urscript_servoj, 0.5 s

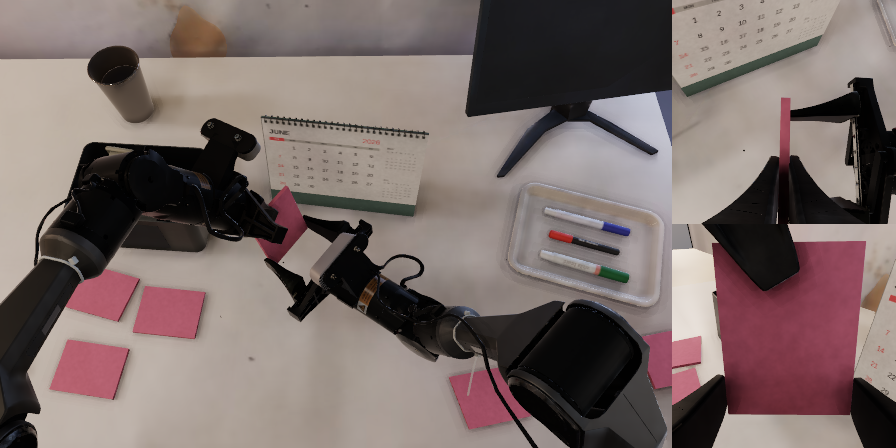R joints 48 114 -45 -10 -57 6, 327 74 135, 59 79 -16, 80 -60 -1, 75. L joints -17 89 -72 -29 54 28, 336 103 207, 28 -47 -84, -58 -78 25, 5. Camera 4 -4 849, 44 2 -90, 0 -100 -2
servoj([0.8385, 1.9931, -0.7772, -0.1738, -0.9871, 0.1015]) # right
rq_move(62) # right
servoj([-0.2948, 1.5548, -1.2526, -0.5066, 0.9506, 0.4928]) # left
rq_move(242) # left

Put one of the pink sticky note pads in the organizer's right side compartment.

rq_move(25) # right
servoj([-0.2930, 1.5489, -1.2499, -0.5077, 0.9431, 0.4838]) # left
rq_move(255) # left
